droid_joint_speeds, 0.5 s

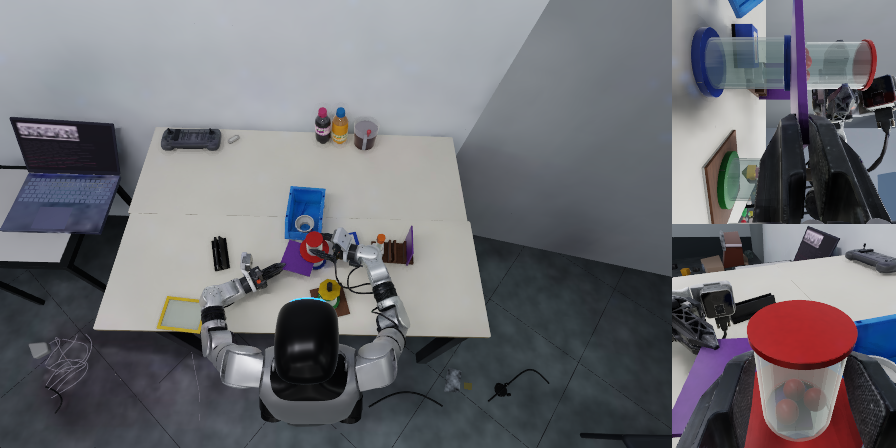R joints -46 -27 20 23 30 10 54, 369 2 139, 31 94 -15, 95 -31 -2, 47. L joints -28 33 7 33 -92 73 -27, 314 102 91, 51 -86 -2, 2 -2 100, 5. Camera -102 -35 1129, 48 -2 -88, 0 -100 2

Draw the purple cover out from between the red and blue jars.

[0.00, 0.00, 0.00, 0.00, 0.00, -0.01, 0.00, 0.96, 0.13, 0.26, -0.03, 0.02, 0.16, 0.08, -0.45, 1.00]
